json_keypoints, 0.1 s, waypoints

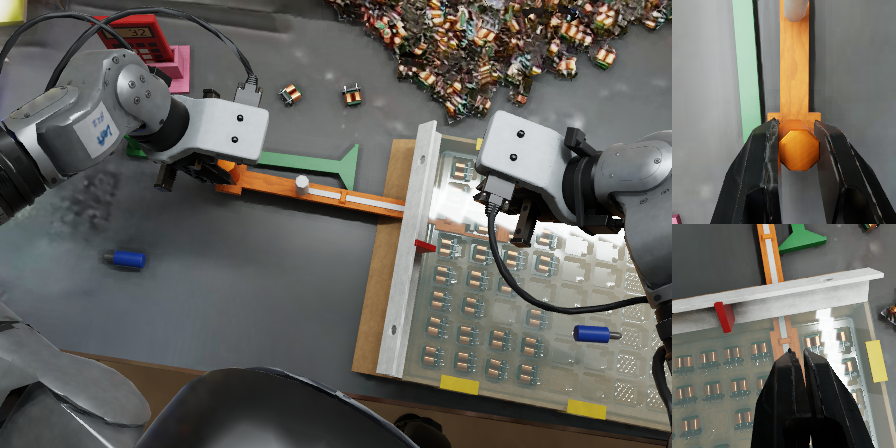R 317 -21 110, -10 57 -81, 99 15 -2, 3. L 240 211 51, 11 -42 -90, -96 -29 2, 18. Camera 100 17 724, 20 11 -97, 47 -88 0
{"right": {"points": [329.3, -89.3, 207.4, 305.1, -22.6, 109.9, 328.3, -19.1, 109.4]}, "left": {"points": [226.3, 261.8, 158.6, 221.9, 205.6, 51.0, 258.2, 216.7, 50.4]}}

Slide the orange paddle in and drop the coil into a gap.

{"right": {"points": [324.0, -69.0, 214.7, 299.3, -1.1, 118.2, 323.2, 2.8, 117.8]}, "left": {"points": [227.0, 261.4, 160.0, 231.8, 206.8, 52.7, 251.0, 212.6, 52.5]}}
